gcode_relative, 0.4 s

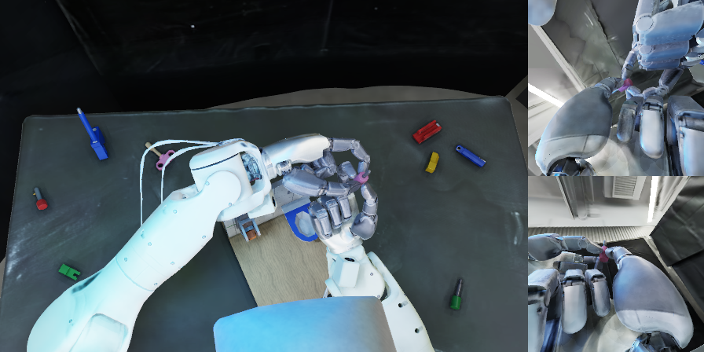R 410 -117 323, 18 -12 98, -76 -64 6, 16, tips -39 -84 195, -36 -105 194, -20 -77 98, -1 -80 91, 17 -86 81. L 410 -117 331, -48 -84 -26, 88 -45 -16, 13, tips -41 87 192, -42 109 193, -20 75 101, 1 78 94, 18 84 83. Camera 176 51 1037, 33 -2 -94, -6 -100 0

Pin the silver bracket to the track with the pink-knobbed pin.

T1 G91 G1 X0.1 Y0.5 Z-0.2 A0.0 B0.1 C0.0 S0.0
T1 M100 (index) 0.4 1.3 -0.7
T2 G91 G1 X0.1 Y0.2 Z0.5 A0.0 B0.0 C0.0 S29.8
T2 M100 (thumb) -3.7 -6.2 3.3
T2 M100 (index) -2.0 5.0 2.2
